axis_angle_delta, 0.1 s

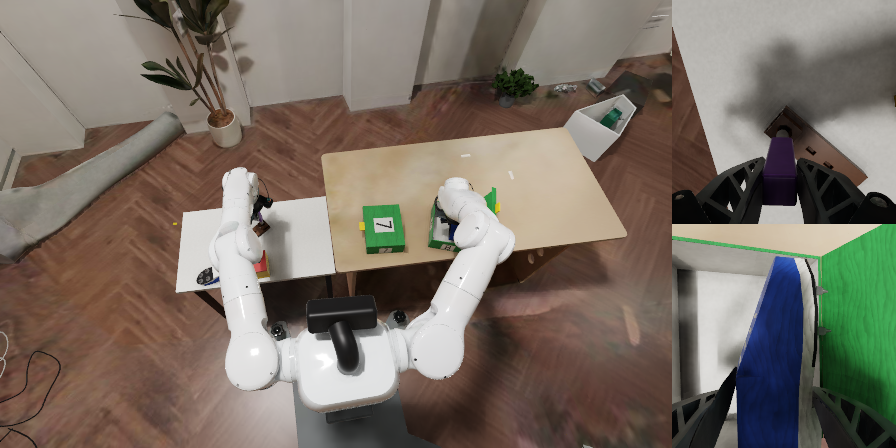R 492 -483 96, 8 -30 -95, -29 -92 26, 54. L 601 286 101, 9 0 -100, -98 18 -9, 20. Camera -127 11 1316, 48 -2 -88, -8 -100 -2

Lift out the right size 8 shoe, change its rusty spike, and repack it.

right position: 0.0 -0.2 -2.9; rotation: -0.71 0.13 0.69 0.2; gripper: 1.3
left position: -0.1 0.0 -0.7; rotation: -0.11 0.87 -0.47 0.3; gripper: 0.0
